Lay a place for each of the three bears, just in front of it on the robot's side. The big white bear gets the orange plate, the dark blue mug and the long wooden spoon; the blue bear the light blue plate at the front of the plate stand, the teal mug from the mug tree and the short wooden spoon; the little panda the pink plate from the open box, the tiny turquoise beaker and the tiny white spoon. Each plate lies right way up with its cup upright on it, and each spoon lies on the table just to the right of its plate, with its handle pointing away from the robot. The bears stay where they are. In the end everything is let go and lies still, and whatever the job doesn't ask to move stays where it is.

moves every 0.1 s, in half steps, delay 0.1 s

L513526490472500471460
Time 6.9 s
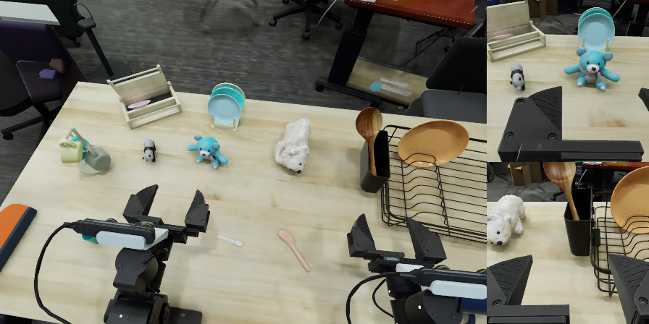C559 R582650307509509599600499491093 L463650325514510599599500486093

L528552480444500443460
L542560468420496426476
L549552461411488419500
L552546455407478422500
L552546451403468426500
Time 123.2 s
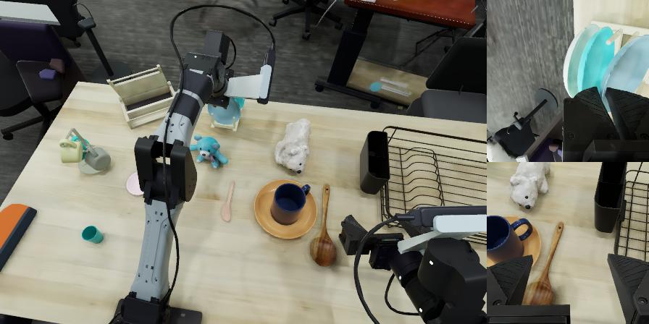C559 R571640305497550587600499504092 L488663409512585552480553418008

L500502500500500500494
L500502500500500500495
L500502500500500500495
L500500498500500500495
L500496500
L500490502
L500488502
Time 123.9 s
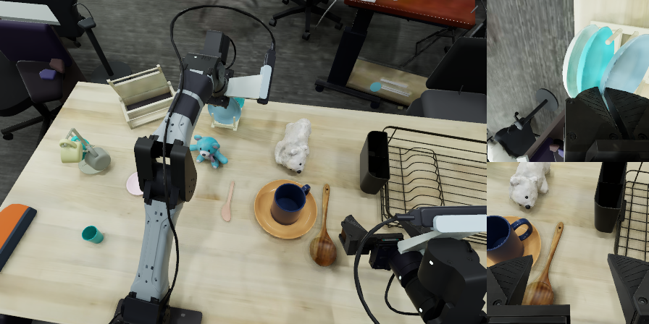C559 R571640305497550587600499504092 L488663409512585552480553418006

L500488502
L500490500
L500490502
L500490502
L500490502
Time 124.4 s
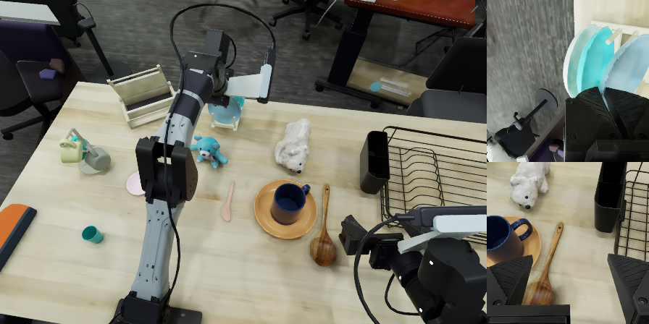C559 R571640305497550587600499504092 L488662409512585552480553417006

L500492502
L500494502
hold
hold
hold
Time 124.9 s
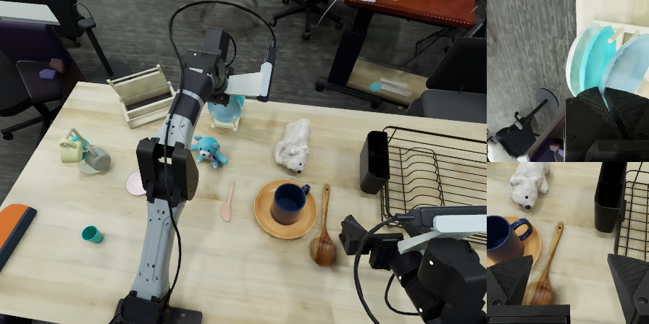C559 R571640305497550587600499504092 L488661409512585552480553418006

hold
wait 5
L500478500504500499495
L500456500508500499495
L500434498512500498495
L499418494514500498495
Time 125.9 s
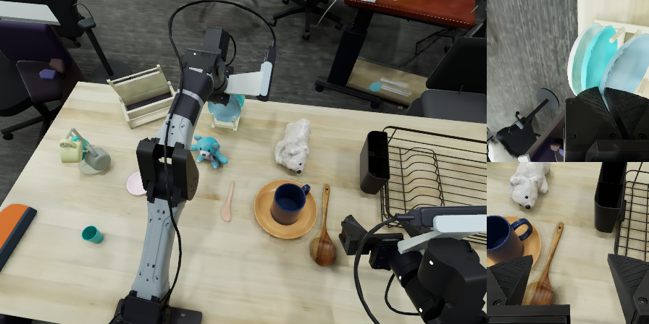C559 R571640305497550587600499504092 L488661409512584552480554418006

L497392490520500495495
L496356488526500495495
L496320484535500493495
L498298484541500490495
L493326461535496487495
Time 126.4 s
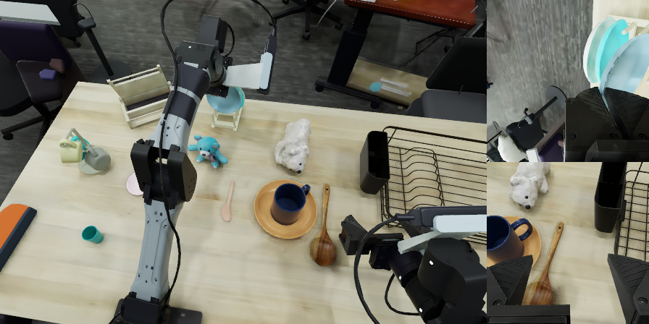C559 R571640305497550587600499504092 L488648409513580559481560422006

L493362444528494484495
L486422409505474465495
L486448395490456443495
L487468399482434422495
L487478405476420408495
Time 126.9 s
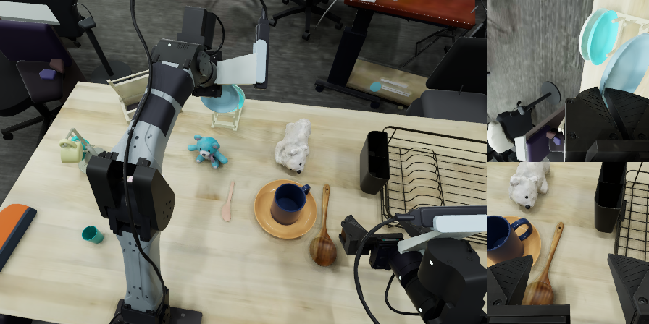C559 R571640305497550587600499504092 L484635392516578561500562421006

L490488409473410407495
L492496410471406407495
L491504404470404411495
L489508401470402413495
L483520389471400417495
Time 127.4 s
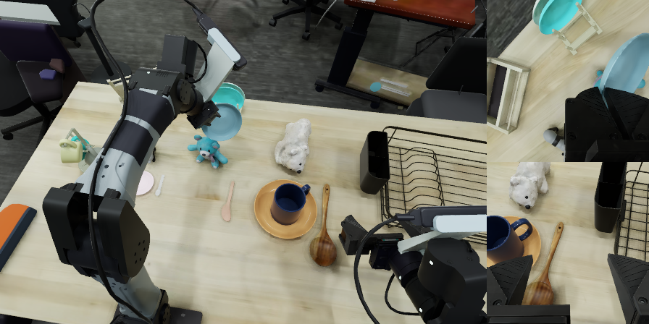C559 R571640305497550587600499504092 L480641372522582553567527430006

L480530384469398421495
L480542378470398425495
L478550378470400429495
L475558384473396431495
L471560391473394433495
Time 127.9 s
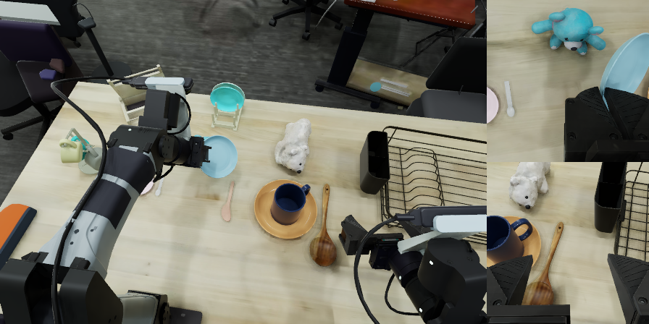C559 R571640305497550587600499504092 L474654346524586546597481484006

L472556411477390434495
L472552429479386434495
L476544453483386436495
L475538467488388437495
L480536485495402444495
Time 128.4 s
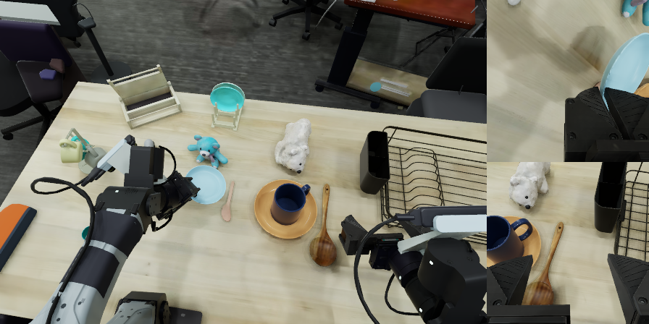C559 R571640305497550587600499504092 L468667327524586546571453552006

L481536492500414452495
L489544495500446470495
L495550493500474486495
L498532498503490494495
L498516502506496497495
